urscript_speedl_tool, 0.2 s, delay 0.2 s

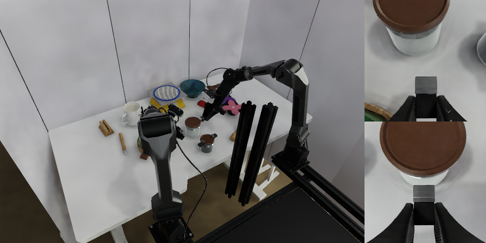R 111 776 923, -50 82 -29, -50 0 87, 15. L -18 774 805, 43 82 39, 69 -2 -72, 15. Camera 848, 0 66 75, 100 0 0

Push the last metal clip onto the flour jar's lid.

speedl(in_tool([-0.001, 0.000, 0.002, 0.00, 0.00, 0.00]), a=5) # right
rq_move(255) # right
speedl(in_tool([0.020, -0.033, 0.023, -0.14, -0.01, 0.16]), a=5) # left
rq_move(255) # left
